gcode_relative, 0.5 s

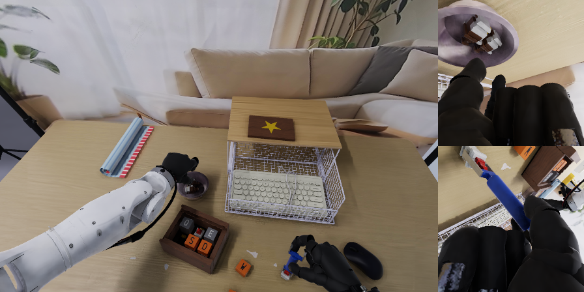R 302 -193 127, 27 91 -32, -95 31 7, 16, tips 7 -132 204, 12 -152 195, -20 -127 106, -7 -125 94, 13 -116 90. L 591 81 72, 19 -43 -88, 98 -2 22, 25, tips -15 136 206, 2 165 200, -19 130 106, -5 129 94, 12 123 88. Camera 93 -24 719, 70 1 -72, 1 -100 -1

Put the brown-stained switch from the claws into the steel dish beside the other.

T1 G91 G1 X0.5 Y0.3 Z19.3 A0.0 B0.0 C0.0 S0.0
T2 G91 G1 X0.2 Y-0.4 Z0.2 A-0.1 B0.0 C0.0 S27.0
